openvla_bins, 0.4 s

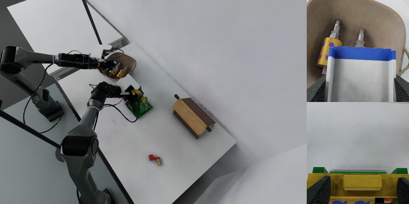R -92 -49 890, 56 -3 83, 63 66 -40, 70. L -248 -206 973, 29 -10 95, 95 13 -28, 60. Camera 902, -1 -50 -86

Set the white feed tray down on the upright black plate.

120 145 105 126 119 152 191 141 143 118 122 147 135 129
